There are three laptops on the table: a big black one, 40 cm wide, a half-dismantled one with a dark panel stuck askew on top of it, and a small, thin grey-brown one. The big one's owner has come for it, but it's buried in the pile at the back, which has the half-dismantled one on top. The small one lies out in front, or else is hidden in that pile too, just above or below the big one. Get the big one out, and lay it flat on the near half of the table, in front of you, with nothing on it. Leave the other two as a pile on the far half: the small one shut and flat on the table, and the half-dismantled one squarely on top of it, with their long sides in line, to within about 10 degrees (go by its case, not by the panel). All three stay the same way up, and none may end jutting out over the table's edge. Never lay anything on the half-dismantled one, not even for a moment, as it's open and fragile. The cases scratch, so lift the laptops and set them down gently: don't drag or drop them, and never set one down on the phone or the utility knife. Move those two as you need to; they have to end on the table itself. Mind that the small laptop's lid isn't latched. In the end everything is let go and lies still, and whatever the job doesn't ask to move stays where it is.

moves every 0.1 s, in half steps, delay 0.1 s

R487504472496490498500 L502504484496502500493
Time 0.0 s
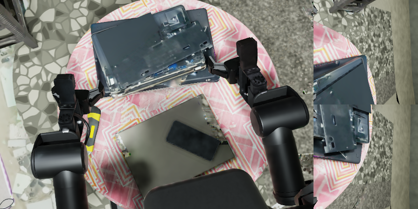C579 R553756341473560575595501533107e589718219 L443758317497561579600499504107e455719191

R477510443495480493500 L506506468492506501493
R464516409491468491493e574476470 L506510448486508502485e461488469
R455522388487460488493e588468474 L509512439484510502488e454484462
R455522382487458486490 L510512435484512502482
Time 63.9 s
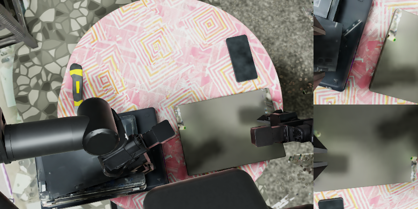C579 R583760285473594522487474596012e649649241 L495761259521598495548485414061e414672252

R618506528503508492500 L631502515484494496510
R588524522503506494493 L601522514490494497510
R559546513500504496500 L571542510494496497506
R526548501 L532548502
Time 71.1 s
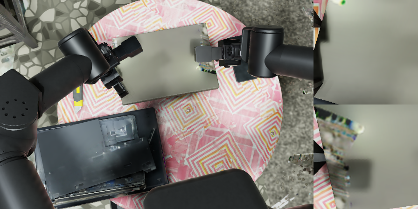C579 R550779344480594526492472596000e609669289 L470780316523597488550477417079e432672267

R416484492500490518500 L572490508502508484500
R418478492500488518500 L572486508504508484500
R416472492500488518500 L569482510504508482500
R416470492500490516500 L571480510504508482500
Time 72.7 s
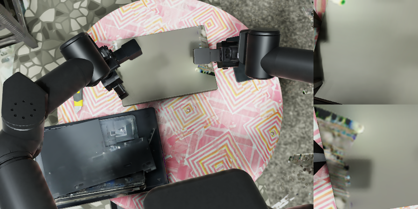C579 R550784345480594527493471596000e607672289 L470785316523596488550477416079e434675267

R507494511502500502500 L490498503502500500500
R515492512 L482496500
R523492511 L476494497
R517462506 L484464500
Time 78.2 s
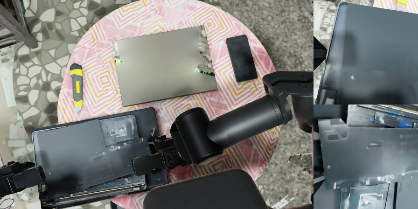C579 R499776264462592509475480595055e587691285 L403777251516593533532527409000e392654184

R478484495499500508500 L530496504501504492500
R468476494499500510500 L543488509501506490500
R458466495501498512500 L557480515503508488500
R458458495501498512500 L557472515503508488500
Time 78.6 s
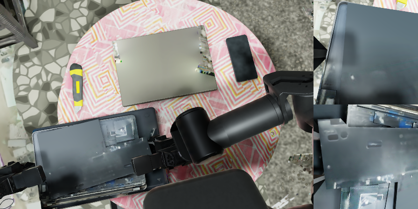C579 R499776264462592509475480595055e588691285 L403777250516593532531526409000e393654184

R458448495500498514500 L555466514504508486500
R463444506500498516500 L561462527506508487500
R474446517500500514500 L572458539506508487500
R489454539501500512500 L590464561506510487500
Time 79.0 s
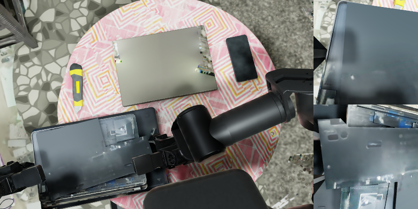C579 R500772265462592509475480595056e589689286 L404773251516594531532525409000e393654182

R498462554500498514500 L602474574506510487500
R508468567502496514500 L613478588506510487500
R512470568502496514500 L621480585504510486500
R512470566501496512500 L621480587504512486500
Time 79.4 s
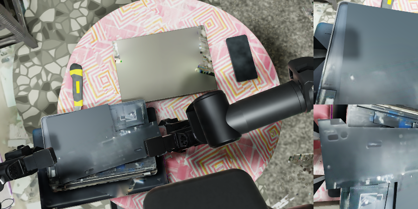C579 R509771278461592509475480595056e598680289 L413771264516593532533526409000e391655192

R510472566501494512500 L623478585504512486500
R510472570502494514500 L622476589506512487500
R510472566500494514500 L624476589506512487500
R507472563501494512500 L623478587504512486500
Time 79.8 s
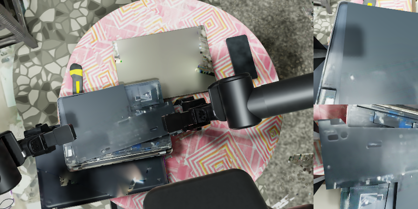C579 R520771294462592509474480595056e609671289 L425771279515594532533526409000e391656211

R502470565502494514500 L619478586504512486500
R500468564500492514500 L620478589506512485500
R500500500500500500500 L500500500500500500500
R500500500500500500500 L500500500
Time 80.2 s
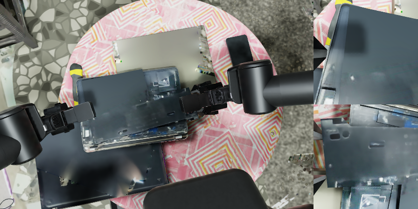C579 R534774303469594510476482596056e614667287 L437770293518593532531526408000e394657227

R488482503495494509500 L488514499496494504500
R474482497495494511500 L514498514
R486490502e500498502
R486494496
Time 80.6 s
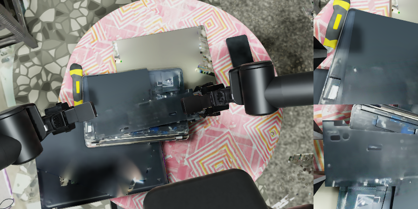C579 R535774303468594508476484596057e615667287 L437771293517593532532526409000e394657228

R486494496
R486494496
R490494497501502506500 L497506506498504500500
R495496495503504508500 L495510511500508500500
R496496496501506510500 L494510513502508502500
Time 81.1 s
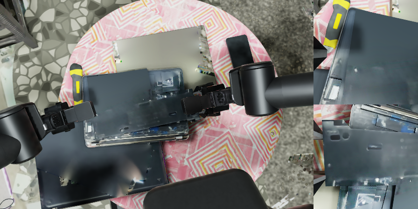C579 R535774303467594509477483596057e616667286 L436772294518593532530525408000e394657228

R499498494501506508500 L495512507500506502500
R501500494501504508500 L499510510500508500500
R503502494499504506500 L497510512500508500500
R505502495500504504500 L497508510
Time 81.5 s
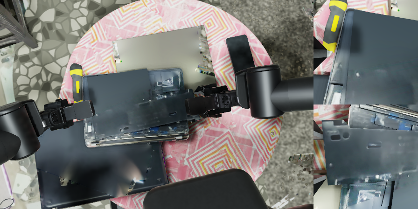C579 R535774303462592512482480596057e619668284 L435773296519593531525526407000e395658230

R502502496 L498504504
hold
hold
hold
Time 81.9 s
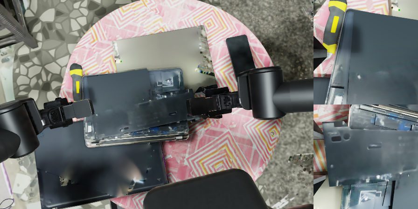C579 R535774302461591512483480597057e620668283 L435774297519593531524526407000e396658231

R508504497 L504512500500504502500
R515510496498502498500 L508524501
R505514495 L512522499
R489514495 L514514500
R482504496 L520504502500502498500
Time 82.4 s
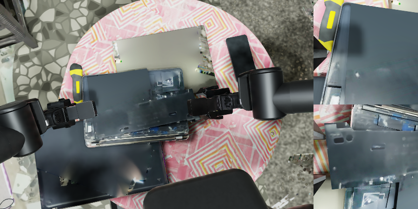C579 R536775302462592512484481597057e619668283 L437778297519593530522526406000e397660233

R486496496500500502500 L520498502
R484494498 L518496500
R482492498 L522494501500502496500
R478490497502496504500 L528494501501504494500
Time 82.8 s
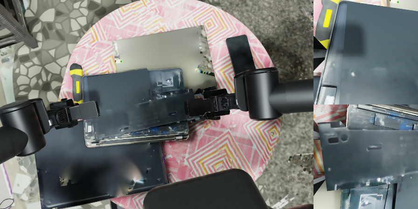C579 R535776301463592512485481597057e618669283 L438778297519594530522526406000e397660234

R474488495501496506500 L534494500501504492500
R470486495501496508500 L538492498499506492500
R472486495501496508500 L538492498499506492500
R472486495501496508500 L538492500501506492500
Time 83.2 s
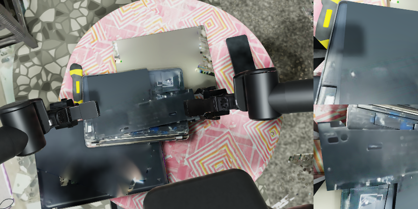C579 R535776302463592513484480597057e618669284 L438778297519594530522526406000e397660234

R472484495499496508500 L536492500501506492500
R472484495499496508500 L536492500501506492500
R472486495501496508500 L538492500501504492500
R472486495501496506500 L538492498501504492500
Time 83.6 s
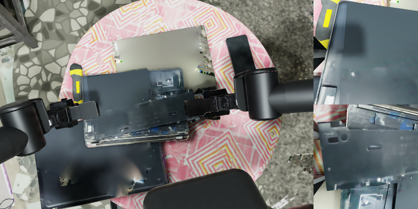C579 R535776301463592512484480597057e618669283 L438778297519594530522526406000e397660234

R472484495501496506500 L536492498501506492500
R472484495499496506500 L536492500501506492500
R472484495499496508500 L538492500501506492500
R472486495501496508500 L536492498501504492500
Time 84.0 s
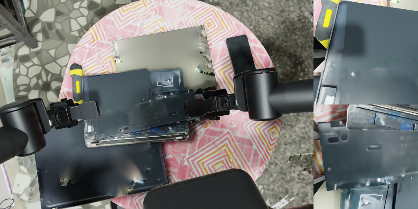C579 R535776301463592512484481597057e618669284 L438778297518594530522526406000e397660234

R472486497501496508500 L536492500501504492500
R472484497501496508500 L536492500499506492500
R472484495501496506500 L536492498499506492500
R472484495501496506500 L536492500501504492500
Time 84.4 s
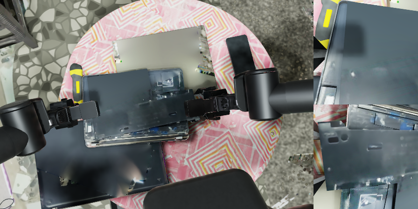C579 R535776301463592513484480597057e618669283 L438778297519594530522526406000e397660234

R472484497499496508500 L536492500501504492500
R472484497499496508500 L536492498501506492500
R472484497501498508500 L536492500501506492500
R472484497501498506500 L536492500501504492500
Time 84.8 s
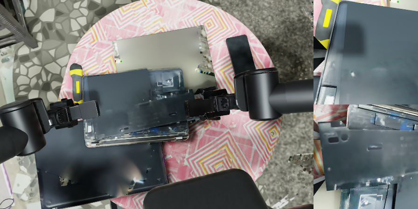C579 R535776301463592512484481597057e618669283 L438778297519594530522526406000e397660234

R472484497501496506500 L536492500501504492500
R472486497501496506500 L536492498501506492500
R472484497501496508500 L536492500501506492500
R472484497501496508500 L536492500501504492500
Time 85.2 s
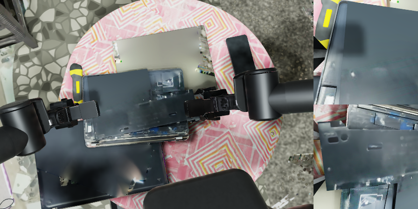C579 R535776301463592513484481597057e618669283 L438778297519594530522526406000e397660234

R460474497501494510500 L552484500501506488500
R450464498503494512500 L566476502502508486500
R450458498503494512500 L566466502502510486500
R450452494500492514500 L564458505504510486500
R453446507502492514500 L569452516506508487500
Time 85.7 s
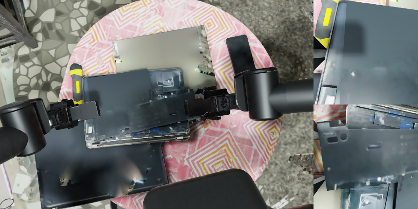C579 R535775301463592512484481597057e618669283 L438777296519594529522525406000e397660234

R458444515502492514500 L574450523504508486500
R470452537502490514500 L588456543504506486500
R478460554502488514500 L598464560506506487500
R486470565503488512500 L610468573506506485500
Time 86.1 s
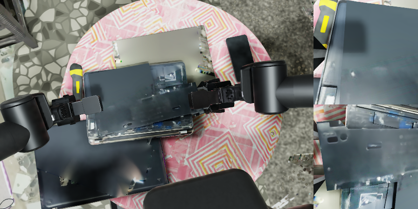C579 R538771308462592512483481597057e621665283 L441773300518594529524524406000e398659237

R486472567503488512500 L614472574506506485500
R488472569503486512500 L618472576506506487500
R486472569500486514500 L618472576506506487500
R486474569500486514500 L620470578506506485500
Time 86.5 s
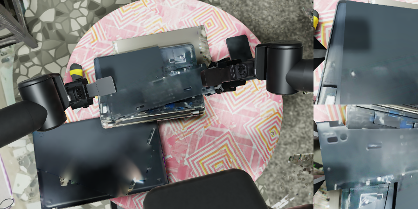C579 R546771324462592510479480596057e621663283 L450773312517594530527525407000e405661247

R484476569501486512500 L620470578506504485500
R473474559501486512500 L611472567506504485500
R464474548502488514500 L604472561506506487500
R452480531502488514500 L593478545506506487500
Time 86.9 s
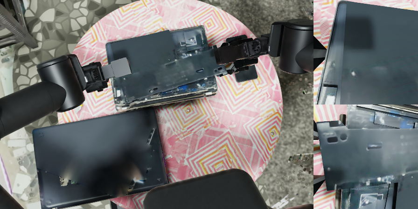C579 R555771339462592509476481595057e619663285 L459773324516594531530525408000e414664256

R450490516500488514500 L591484535506508485500
R439492501498488514500 L582490520504508484500
R437494491499490512500 L579488517504510484500
R433490488498490514500 L575482515506510485500
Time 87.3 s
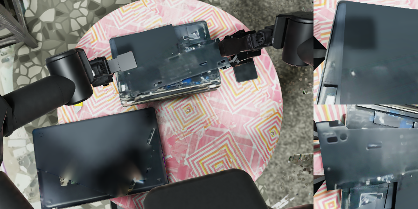C579 R557773344462592509475480595057e617665286 L462775328515594531531525408000e418666259

R433484486500490514500 L575478513506510485500
R433480486500490514500 L575476513506510485500
R433478486498490514500 L575474515506510485500
R433478486498490514500 L575472515506510485500
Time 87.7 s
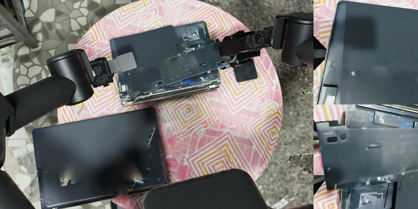C579 R558775344462592509475480595057e616666286 L462777328515594531531525408000e419667260

R433476486500490514500 L575470515506510485500
R431476486500492514500 L575470515506510485500
R431476484498492514500 L575470515506510485500
R433476484498490514500 L575470513506510485500
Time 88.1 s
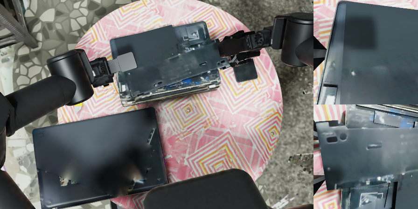C579 R557775344462592510475480595057e616666286 L462777328515594531531525408000e419668260

R433476486498490514500 L575470513506510485500
R433476486498490514500 L575470513506510485500
R439488489499492512500 L569480516506510487500
R446502494501492512500 L560488517506508487500
R459502493501494510500 L545492513505506491500
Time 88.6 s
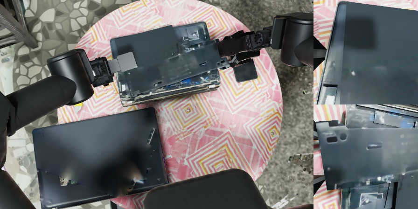C579 R558776344462592509475480595057e615667287 L462777329515594531531525408000e419668260

R472496495499496506500 L531490508503504492500
R492496501500498504500 L513492506500502496500
R509500505500500500500 L494498503500500500500
R519496506 L486494502
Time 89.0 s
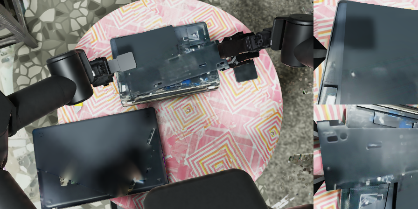C579 R558777344461592509475480595057e615668286 L462778329516594531531525408000e419668260

R528494505 L478492501
R522466505 L482466500
R510438501 L494438499
R484420480496502500500 L486416484
